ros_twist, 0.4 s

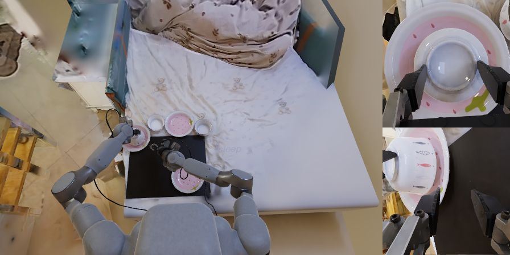R 540 193 75, 49 54 -69, -24 -67 -70, 38. L 622 313 98, 35 5 -94, 18 -98 1, 58. Camera 60 -20 1367, 43 -3 -90, -4 -100 1

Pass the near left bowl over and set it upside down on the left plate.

right_twist: {linear: {x: 0.000, y: 0.000, z: 0.000}, angular: {x: 0.00, y: 0.00, z: 0.00}}
right_gripper: {position: 0.036}
left_twist: {linear: {x: -0.001, y: 0.000, z: -0.025}, angular: {x: -0.01, y: 0.00, z: 0.01}}
left_gripper: {position: 0.017}
